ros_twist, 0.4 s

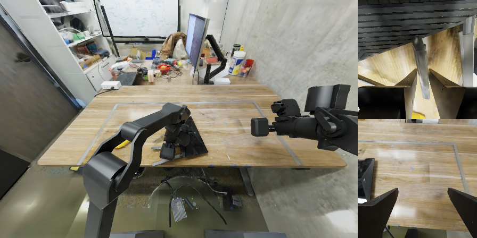R 379 -308 192, 71 3 -71, 5 -100 1, 86. L 381 87 26, 3 21 -98, -99 11 0, 15. Camera 84 27 539, 69 1 -72, 0 -100 -1

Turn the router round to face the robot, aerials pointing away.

right_twist: {linear: {x: 0.000, y: 0.000, z: 0.000}, angular: {x: 0.00, y: 0.00, z: 0.00}}
right_gripper: {position: 0.086}
left_twist: {linear: {x: 0.190, y: 0.076, z: 0.003}, angular: {x: 0.27, y: -0.11, z: -1.26}}
left_gripper: {position: 0.009}
